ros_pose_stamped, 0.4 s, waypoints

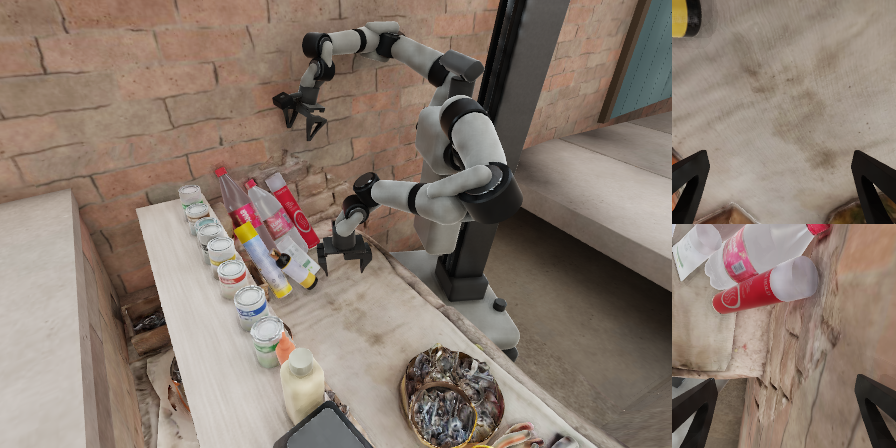R 398 -150 406, 28 0 -96, 62 -76 18, 90. L 300 189 141, -2 0 -100, -100 -2 2, 89. Camera 393 884 770, -8 -82 -56, -99 10 0
right_pose: {position: {x: 0.3984, y: -0.1498, z: 0.4057}, orientation: {x: 0.929, y: 0.342, z: 0.131, w: 0.050}}
right_gripper: {position: 0.0896}
left_pose: {position: {x: 0.3004, y: 0.1888, z: 0.1412}, orientation: {x: 0.713, y: -0.701, z: -0.009, w: 0.006}}
left_gripper: {position: 0.0894}

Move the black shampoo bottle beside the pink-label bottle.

left_pose: {position: {x: 0.3300, y: 0.1773, z: 0.1511}, orientation: {x: 0.786, y: -0.612, z: 0.071, w: 0.052}}
left_gripper: {position: 0.0747}
